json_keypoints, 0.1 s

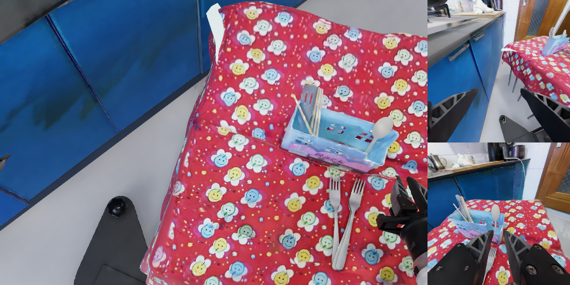R 439 -310 152, 81 33 -49, 31 -94 -13, 21. L 257 404 158, 77 -30 -56, -37 -93 -1, 82. Camera 158 -62 950, 29 11 -95, 34 -94 0
{"right": {"points": [342.1, -349.3, 210.2, 432.9, -290.4, 154.4, 445.5, -329.4, 149.1]}, "left": {"points": [165.0, 440.2, 225.3, 238.1, 356.3, 157.2, 276.4, 451.2, 158.3]}}

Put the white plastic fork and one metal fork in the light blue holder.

{"right": {"points": [352.8, -343.6, 201.2, 441.2, -288.5, 138.3, 451.8, -328.2, 132.0]}}
